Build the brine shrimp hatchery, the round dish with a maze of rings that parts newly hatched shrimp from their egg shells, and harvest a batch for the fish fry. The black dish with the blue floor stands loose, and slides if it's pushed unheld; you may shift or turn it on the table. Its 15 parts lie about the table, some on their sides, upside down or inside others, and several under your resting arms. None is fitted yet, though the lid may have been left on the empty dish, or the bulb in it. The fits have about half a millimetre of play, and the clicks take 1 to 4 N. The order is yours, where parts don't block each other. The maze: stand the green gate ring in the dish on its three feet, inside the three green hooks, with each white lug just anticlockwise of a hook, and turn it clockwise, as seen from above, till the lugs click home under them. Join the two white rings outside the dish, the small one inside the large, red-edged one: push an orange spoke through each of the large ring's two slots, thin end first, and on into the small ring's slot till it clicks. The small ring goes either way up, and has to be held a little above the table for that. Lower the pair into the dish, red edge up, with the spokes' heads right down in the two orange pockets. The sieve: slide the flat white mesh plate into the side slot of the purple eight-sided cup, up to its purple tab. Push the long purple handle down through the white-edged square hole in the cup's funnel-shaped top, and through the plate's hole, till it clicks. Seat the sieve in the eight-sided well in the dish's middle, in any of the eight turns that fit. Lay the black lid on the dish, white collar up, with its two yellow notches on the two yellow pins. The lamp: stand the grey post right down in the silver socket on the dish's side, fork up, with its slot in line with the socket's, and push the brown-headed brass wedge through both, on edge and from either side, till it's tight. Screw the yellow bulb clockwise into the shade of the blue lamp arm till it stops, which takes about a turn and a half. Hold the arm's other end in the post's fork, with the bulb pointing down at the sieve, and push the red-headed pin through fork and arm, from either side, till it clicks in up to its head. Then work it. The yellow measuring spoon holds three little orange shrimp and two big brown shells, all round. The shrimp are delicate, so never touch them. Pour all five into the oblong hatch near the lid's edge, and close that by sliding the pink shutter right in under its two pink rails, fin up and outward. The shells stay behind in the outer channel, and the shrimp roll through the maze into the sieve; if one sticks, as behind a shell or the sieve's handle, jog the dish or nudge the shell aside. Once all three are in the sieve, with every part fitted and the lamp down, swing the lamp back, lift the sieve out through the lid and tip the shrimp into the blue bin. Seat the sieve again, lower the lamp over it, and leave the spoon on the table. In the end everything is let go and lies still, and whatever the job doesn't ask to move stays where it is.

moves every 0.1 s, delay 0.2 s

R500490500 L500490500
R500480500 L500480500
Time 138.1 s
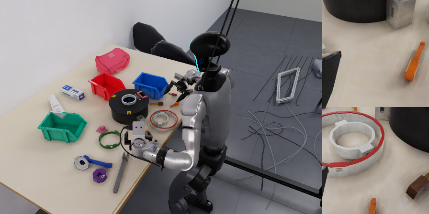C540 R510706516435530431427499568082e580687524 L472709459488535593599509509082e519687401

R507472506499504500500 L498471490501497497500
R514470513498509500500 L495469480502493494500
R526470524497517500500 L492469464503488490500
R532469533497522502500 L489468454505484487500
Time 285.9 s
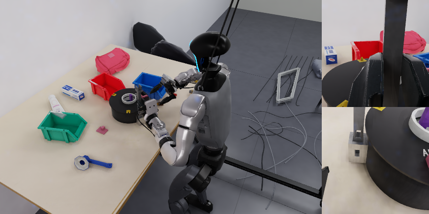C540 R490697503419533452445488583081e571674535 L473685488448474581584501554014e512693409

L500504500
L500508499
L500511500
L501512500
L501508500
L501508499
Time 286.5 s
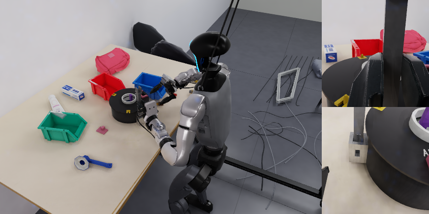C540 R490697503419533452445488583081e571674535 L472687488448474581584500554014e513693410

L501508499
L501508500
L500509500
L501509500
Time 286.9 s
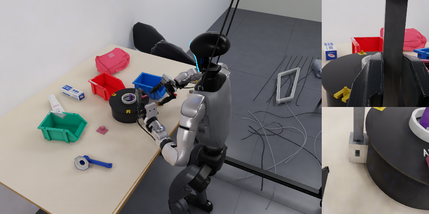C540 R490697503419533452445488583081e571674535 L473689488448473581584500554014e514694411

L501508500
L501505500
L501503500
hold
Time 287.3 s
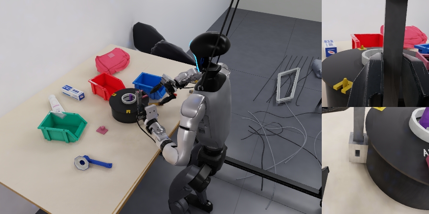C540 R490697503419533452445488583081e571674535 L473692488448474581584500554014e514695411

hold
L500500500
L499498500500499500490
L499498500500499500514
L500497500500499500512
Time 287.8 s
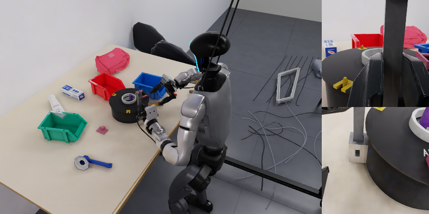C540 R490697503419533452445488583081e571674535 L473692488448473581584501554014e514695412

L500497500500500500509
L499498500
R511506513498503500468 L505505491
R523511527496505500468 L511511481499501500500
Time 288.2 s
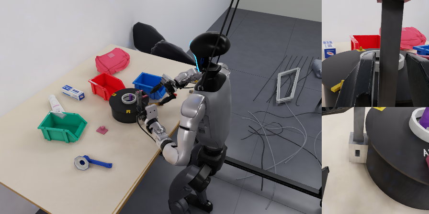C540 R490697503419533452445488583081e572674535 L473691488448473581584500554024e515695411

R531512538495508501480 L509512477494502505517
R530507540495509504500 L504510479489504509517
R531505539495509504500 L496509483483506515509
R532504539495510504500 L490510485478507518500
